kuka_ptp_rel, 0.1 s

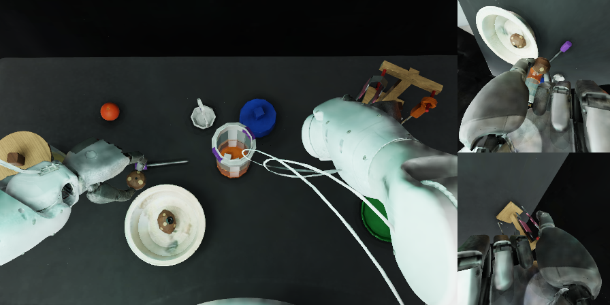R joints 131 5 -85 90 68 -54 -24, 526 -268 149, 42 2 -91, 28 95 15, 60, tips -60 -56 201, -57 -128 201, -26 -72 102, -8 -80 92, 10 -87 83. L joints 132 -44 -81 106 -68 -28 8, 401 207 115, -9 -26 -96, 96 -29 -1, 34, tips -46 76 194, -46 122 194, -23 77 100, -6 82 91, 13 89 80. Camera 243 18 951, 24 -1 -97, -3 -100 0

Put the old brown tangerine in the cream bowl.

R: GRIP(62.0)
L: PTP_REL {A1 2.09, A2 -1.26, A3 -2.44, A4 3.96, A5 -2.16, A6 -1.61, A7 -1.83}
L: GRIP(0.0)
